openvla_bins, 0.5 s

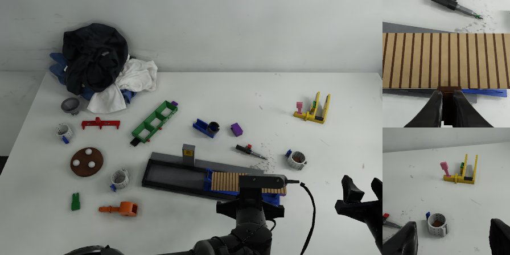R 349 115 544, 11 -51 85, 99 9 -7, 50. L 140 168 653, 17 -13 98, 98 1 -17, 8. Camera 774, 0 -57 -82

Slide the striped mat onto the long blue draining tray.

128 128 128 128 128 128 131 123 168 162 121 114 149 0
